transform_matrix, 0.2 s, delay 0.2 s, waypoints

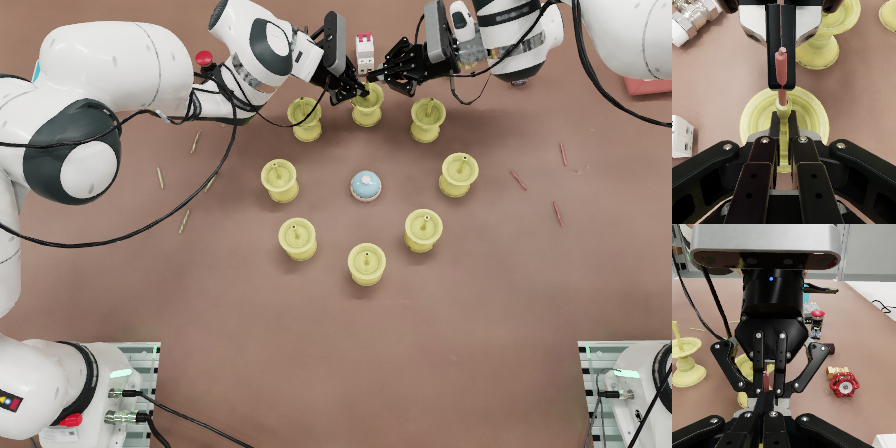R 592 -20 143, -1 92 -39, 100 2 1, 3. L 591 1 94, -1 -71 -71, -100 1 0, 8. Camera -36 21 1051, 32 4 -95, 0 -100 -4
right matrix: -0.013 1.000 -0.013 0.592 0.388 0.017 0.921 -0.020 0.921 0.007 -0.389 0.143; gripper: 0.003
left matrix: -0.003 -1.000 -0.005 0.591 -0.707 0.006 -0.707 0.001 0.707 0.002 -0.707 0.094; gripper: 0.008

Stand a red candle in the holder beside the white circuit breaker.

right matrix: 0.001 1.000 0.013 0.590 0.402 -0.012 0.916 -0.022 0.916 0.005 -0.402 0.143; gripper: 0.032
left matrix: 0.002 -1.000 -0.011 0.589 -0.708 0.006 -0.706 -0.001 0.706 0.010 -0.708 0.094; gripper: 0.032
